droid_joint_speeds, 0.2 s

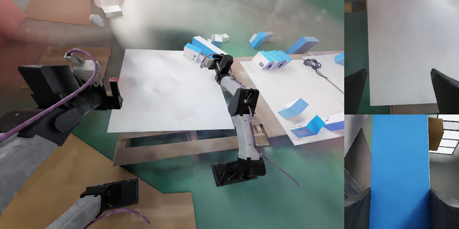R joints -8 170 144 19 2 -91, 754 -449 79, 98 -18 -12, 12 0 99, 55. L joints -5 76 60 -21 2 2, 378 261 187, 79 -11 -60, -14 -99 0, 87. Camera 113 57 557, 39 -12 -91, -14 -99 7

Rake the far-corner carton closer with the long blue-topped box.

[-0.09, -0.06, -0.12, 0.06, -0.42, -0.06, 0.84, 0.00, 0.00, 0.00, 0.00, 0.00, 0.00, 0.00]
